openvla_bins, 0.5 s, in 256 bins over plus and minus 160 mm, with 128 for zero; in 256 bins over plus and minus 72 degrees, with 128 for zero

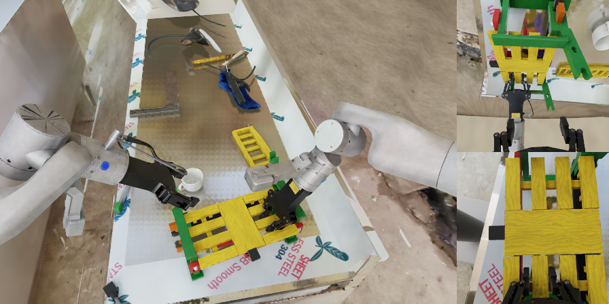R 94 159 669, -46 72 51, -36 -68 64, 27. L -83 65 540, 63 31 71, -42 -63 65, 66. Camera 694, 0 -68 -73

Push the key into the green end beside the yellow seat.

134 118 121 129 128 128 97 117 138 134 121 118 119 129
